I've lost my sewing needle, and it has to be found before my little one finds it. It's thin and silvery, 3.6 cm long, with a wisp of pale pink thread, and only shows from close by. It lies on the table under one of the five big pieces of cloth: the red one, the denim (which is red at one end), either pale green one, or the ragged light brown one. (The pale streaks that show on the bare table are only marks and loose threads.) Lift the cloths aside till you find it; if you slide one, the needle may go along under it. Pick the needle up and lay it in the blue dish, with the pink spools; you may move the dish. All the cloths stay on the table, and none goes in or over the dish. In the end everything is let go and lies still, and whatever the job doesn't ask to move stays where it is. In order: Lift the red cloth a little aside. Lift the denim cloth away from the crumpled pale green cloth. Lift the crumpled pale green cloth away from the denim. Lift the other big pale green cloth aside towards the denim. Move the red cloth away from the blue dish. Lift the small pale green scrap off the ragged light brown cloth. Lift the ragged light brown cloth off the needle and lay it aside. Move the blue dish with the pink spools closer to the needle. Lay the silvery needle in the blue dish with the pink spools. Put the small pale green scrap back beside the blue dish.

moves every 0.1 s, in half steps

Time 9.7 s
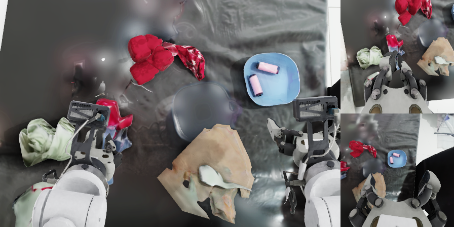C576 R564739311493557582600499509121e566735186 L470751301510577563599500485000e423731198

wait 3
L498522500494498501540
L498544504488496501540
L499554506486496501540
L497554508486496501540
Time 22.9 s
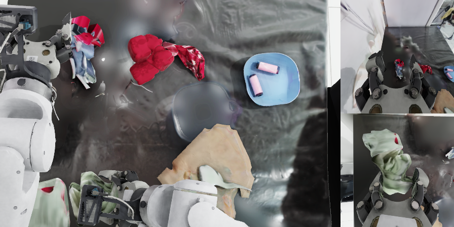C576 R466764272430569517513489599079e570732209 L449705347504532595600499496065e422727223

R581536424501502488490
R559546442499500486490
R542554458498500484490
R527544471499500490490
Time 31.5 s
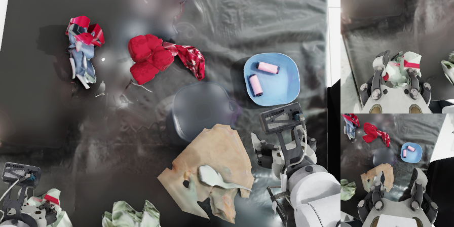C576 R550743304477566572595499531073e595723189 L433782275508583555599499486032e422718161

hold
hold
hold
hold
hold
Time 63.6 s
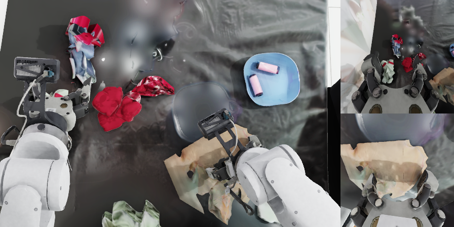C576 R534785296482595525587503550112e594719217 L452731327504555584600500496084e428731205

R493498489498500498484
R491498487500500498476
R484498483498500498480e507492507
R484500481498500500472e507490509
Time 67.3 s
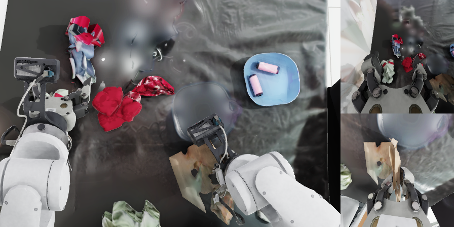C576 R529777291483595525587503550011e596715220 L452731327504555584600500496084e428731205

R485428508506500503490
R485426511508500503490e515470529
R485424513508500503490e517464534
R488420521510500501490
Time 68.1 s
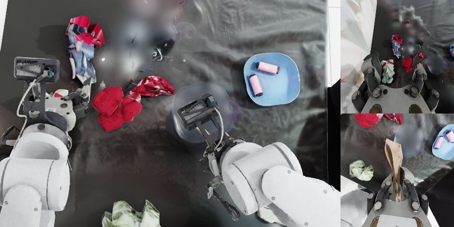C576 R522747296478592534587502550010e599706231 L452731327504555584600500496084e428731205

R493438529510500503490
R498466516506500501490
R499486508
R500496502
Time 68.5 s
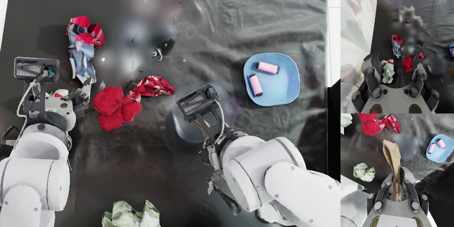C576 R521741299478590537587501550010e599702234 L452731327504555584600500496084e428731205

R500496502
R500498504
hold
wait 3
R490500525502502500491
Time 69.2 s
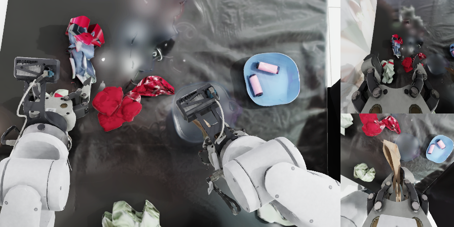C576 R521741300478590538587501550010e598702235 L452731327504555584600500496084e428731205

R479500550502504500491
R461498576502506502491
R451498595504506502491e444476564
R448498603506506501491e438468566
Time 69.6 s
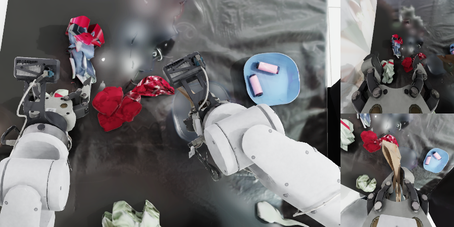C576 R514741316478589541589501545010e589700244 L452731327504555584600500496084e428731205

R452498605506508499491
R448498603504508502491
R444498604504506502491
R446498604504506502491
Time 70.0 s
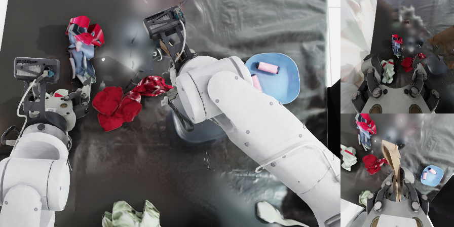C576 R505741338480587545591500540010e572696254 L452731327504555584600500496084e428731205

R446498604504508502491
R455514595502508502491
R462530584502508502491
R486562548498508500491
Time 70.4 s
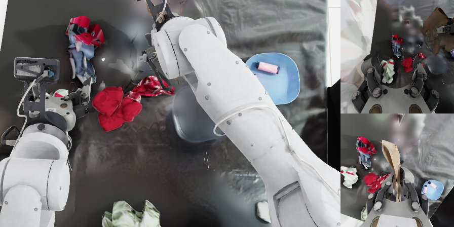C576 R498745357482585549594499535010e554691259 L452731327504555584600500496084e428731205

R507580513496506500491
R526586498
R534584495
R542576496
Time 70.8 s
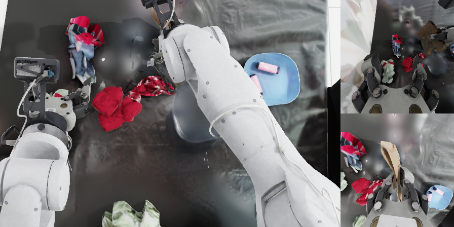C576 R502760359482585549594500534010e550694258 L452731327504555584600500496084e428731205

R550576493
R548570493
R544564496
R538552496
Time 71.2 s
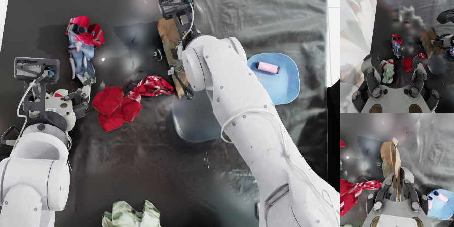C576 R512773359483586549594500534010e551697256 L452731327504555584600500496084e428731205

R532540495
R516520496
R506510497
hold
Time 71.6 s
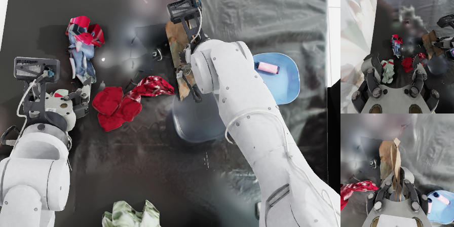C576 R515777359483586548594500533010e551698256 L452731327504555584600500496084e428731205

hold
hold
hold
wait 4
R500500500500502498539
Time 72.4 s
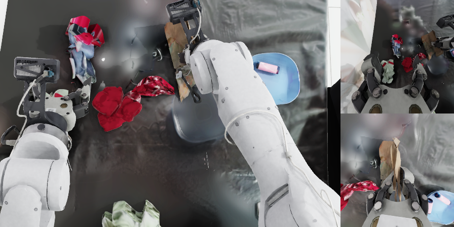C576 R514777358483586548594500533014e551698256 L452731327504555584600500496084e428731205

R500500500500502498539
R500498500500500500530
R504500500500500500510
hold
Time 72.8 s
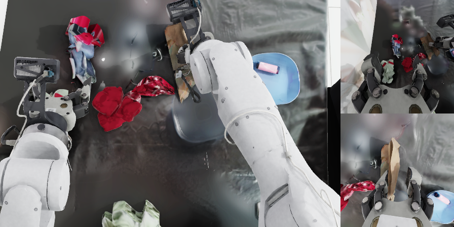C576 R515776358484586548594500533047e551698256 L452731327504555584600500496084e428731205

hold
hold
hold
R501470492502500502500
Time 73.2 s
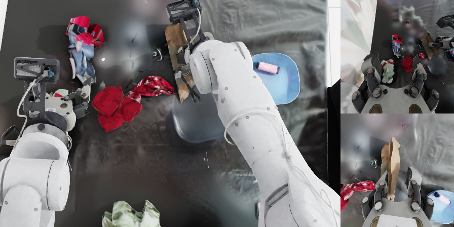C576 R514776358484586548594500533047e553699255 L452731327504555584600500496084e428731205

R505440485506500503500
R518416480515498505500
R532408473516500504500
R555430465505518514500
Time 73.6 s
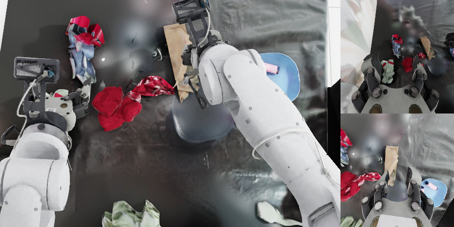C576 R518759353481582555595502530047e571703251 L452731327504555584600500496084e428731205

R573456461496534522500
R592486455492542525492
R600500452491544527492
R606514450491544527490e555544424
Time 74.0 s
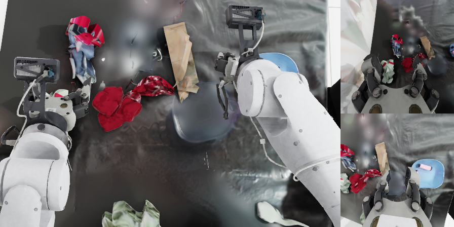C576 R536756344483581556598521500040e585708240 L452731327504555584600500496084e428731205

R608518449491544527493e545544421
R605530446489546529492
R606532450491546527495
R602540450488544525495
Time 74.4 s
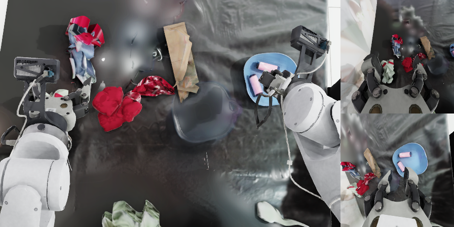C576 R557761334485582555586539467031e592715225 L452731327504555584600500496084e428731205

R600544450489544527500
R583540460492536521500e496532440
R565536468493528515500e489528453
R526520481497514510500
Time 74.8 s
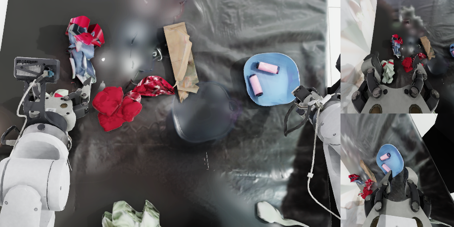C576 R572768326486583554570547447029e593720215 L452731327504555584600500496084e428731205

R507506493
hold
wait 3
R499522506
R499546510
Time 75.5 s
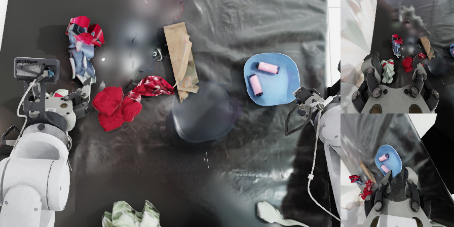C576 R573771327486582555570548447029e592721214 L452731327504555584600500496084e428731205

R499552508
R497546508
R497536514
R496530516
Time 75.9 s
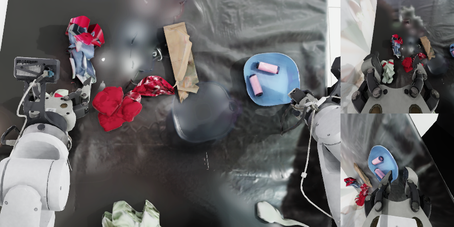C576 R572780329486582555569548446029e588723216 L452731327504555584600500496084e428731205

R497516510498500500471
R498506504500500500471
R502500502500500500484e490504501
hold
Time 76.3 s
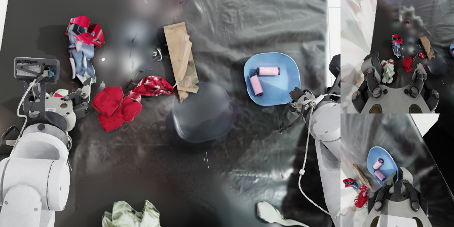C576 R572781330485583555569548446003e587723217 L452731327504555584600500496084e428731205

hold
hold
hold
hold
hold
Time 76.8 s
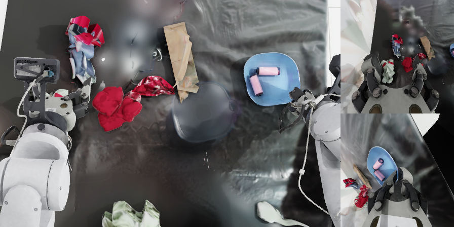C576 R572781330485583554569548446003e586724217 L452731327504555584600500496084e428731205

hold
hold
R498480496
R497460492
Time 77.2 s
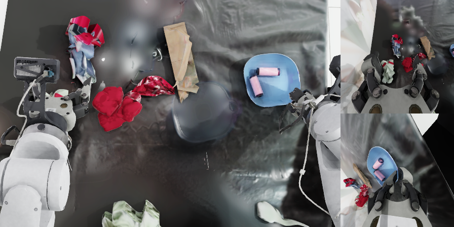C576 R571779329485583554569547445003e587723216 L452731327504555584600500496084e428731205

R496454478502498498498
R493460465502496498498
R484482435500494500498
R480498416500494500498
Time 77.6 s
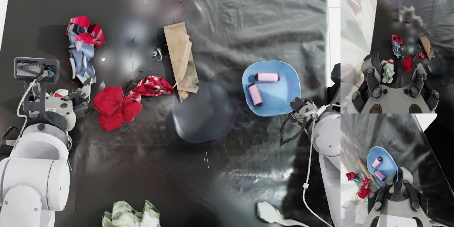C576 R569773320484583554571548448003e591724208 L452731327504555584600500496084e428731205

R479516412e496520416
R483522423500496500498e485520423
R480526438
R483528445
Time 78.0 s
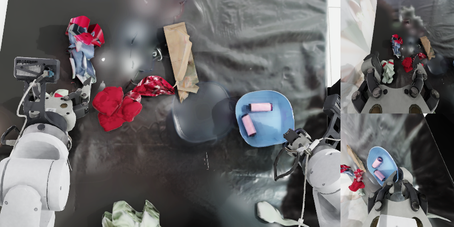C576 R566777305483583553572547449003e589726195 L452731327504555584600500496084e428731205

R489524467
R494522484
R500510496
hold
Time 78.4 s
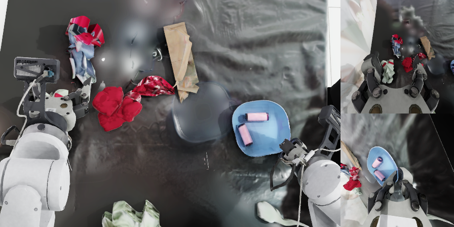C576 R565781302483583553572547449003e588727191 L452731327504555584600500496084e428731205

hold
hold
R500498500500498500522
R500498500500498500522
R500500500500500500515
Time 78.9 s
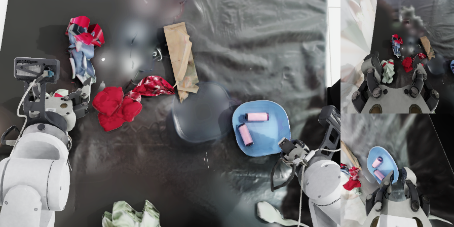C576 R565781302483583553572547450022e589727191 L452731327504555584600500496084e428731205

R498500500
hold
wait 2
R501480492
R504460484
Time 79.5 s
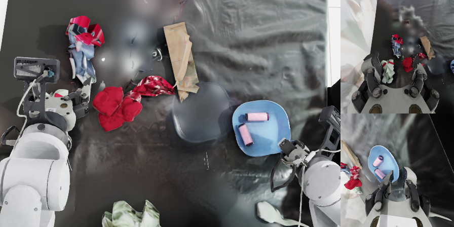C576 R565778301483583553572547449023e590726190 L452731327504555584600500496084e428731205

R502450480502498498500
R496452478502496496500
R468466481497480486500
R447478487496464476500e520488536
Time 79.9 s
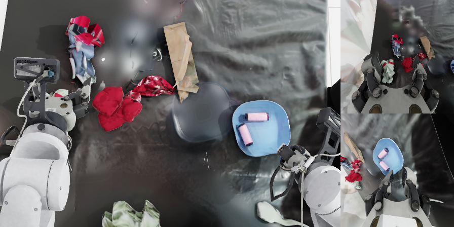C576 R561771297484585550580541456023e594723191 L452731327504555584600500496084e428731205

R425484493495456472500e511492555
R413488494495456472500
R409494495495454470500
R407500495497454470500
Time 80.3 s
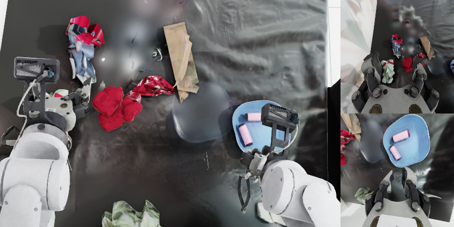C576 R544769295487590541596521483023e595721205 L452731327504555584600500496084e428731205

R403510495497454470496e466502582
R399518494495456470500e448508581
R409518495494464478500
R426516499496472484500
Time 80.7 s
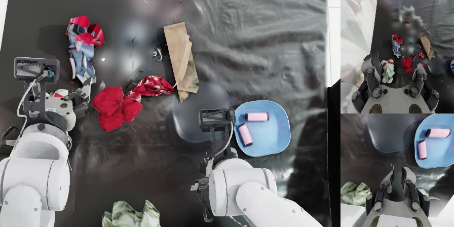C576 R526773293494593535599503510020e588722218 L452731327504555584600500496084e428731205

R462508502499486492500
R486502501
hold
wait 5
R498520502494500499500
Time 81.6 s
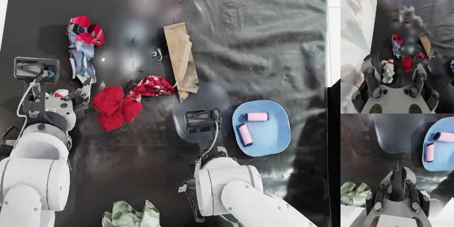C576 R523775294495594534599500514020e585722221 L452731327504555584600500496084e428731205

R499542506488500497500
R498544504492502499500
R498536502
R500526496
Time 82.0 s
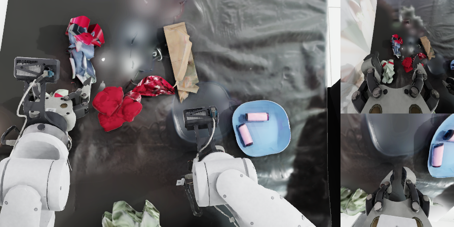C576 R523782295496595530599500514020e582723222 L452731327504555584600500496084e428731205

R502518496
R500512498
R500512496
R500508496
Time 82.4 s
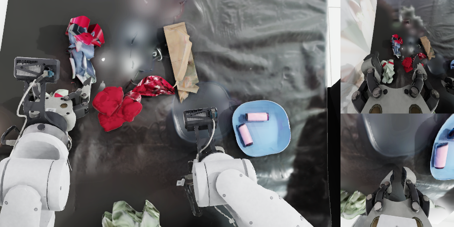C576 R523784295496595531599500514020e582724221 L452731327504555584600500496084e428731205

R500506496
R500506496
R499506494
R501506494
R501506494
R501506494
R501506494
R501506494e503496506
R501506494e503496506
R501506494
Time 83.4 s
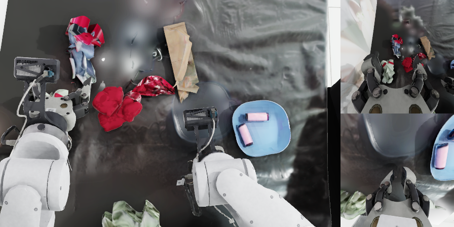C576 R522784295495595531599501514020e582724222 L452731327504555584600500496084e428731205

R501506494
R501506494
R501506494496500498480
R501506494496500498480
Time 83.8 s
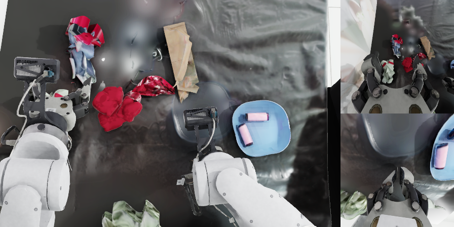C576 R523784295496595530599500514005e582723222 L452731327504555584600500496084e428731205

R499504494498500500491
R500502496
R500502496
R500502496
R500494496
R500484496
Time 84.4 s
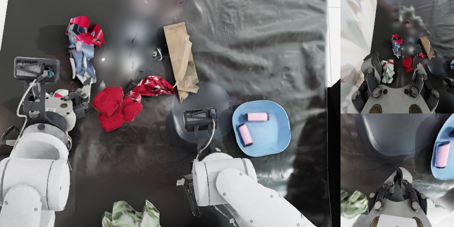C576 R523784294496596529599500514000e582723222 L452731327504555584600500496084e428731205

R500472500504500500500
R501462508510500501500
R501456508512498501500
R501452508514500501500
